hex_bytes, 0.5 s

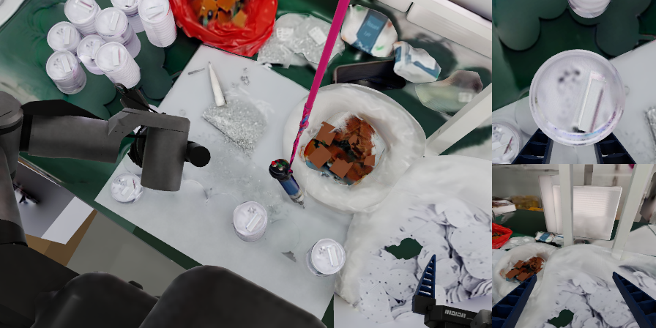R 356 893 33, 20 29 94, 98 -2 -21, 101. L -187 1105 309, -23 91 33, 81 -1 59, 39. Camera 1136, 0 97 23, 100 0 0

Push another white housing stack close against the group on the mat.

800800800800800800000C436979F17559219359F0
